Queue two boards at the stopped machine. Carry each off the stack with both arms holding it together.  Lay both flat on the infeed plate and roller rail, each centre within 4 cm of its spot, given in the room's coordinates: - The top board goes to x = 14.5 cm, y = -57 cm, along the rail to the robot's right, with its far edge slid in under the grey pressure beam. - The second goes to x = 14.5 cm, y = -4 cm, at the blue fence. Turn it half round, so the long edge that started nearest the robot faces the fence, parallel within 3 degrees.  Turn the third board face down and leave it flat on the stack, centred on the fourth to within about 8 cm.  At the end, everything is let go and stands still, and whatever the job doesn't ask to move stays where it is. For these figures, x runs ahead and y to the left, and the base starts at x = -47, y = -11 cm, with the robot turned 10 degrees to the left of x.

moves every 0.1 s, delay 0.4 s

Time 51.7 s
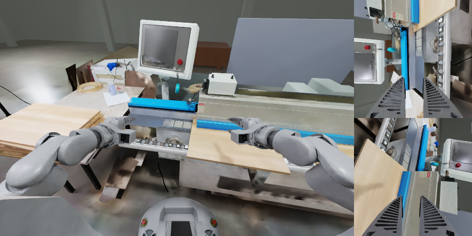C537 R562608384481547586490412546044e610581231 L448607383518547587491588454045e388567236 E500536

B506522518
B506522518
B507522518
B507521518
B507521518
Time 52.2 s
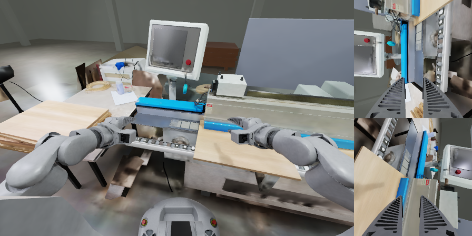C537 R567612381481547586491412546044e614585229 L452612380518547586491588454045e392571234 E500536

B507521518
B507521518
B507521518
B506521518
B506521518
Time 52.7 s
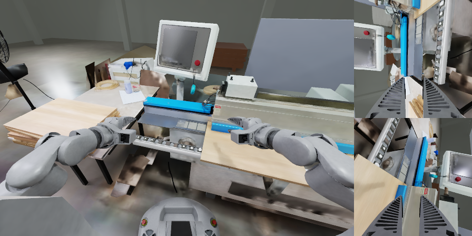C537 R562611381480547586490412546044e611584229 L448611379517547587491588454045e389570232 E500536

B506521518
B507521517
B507521517
B507521518
B507521518
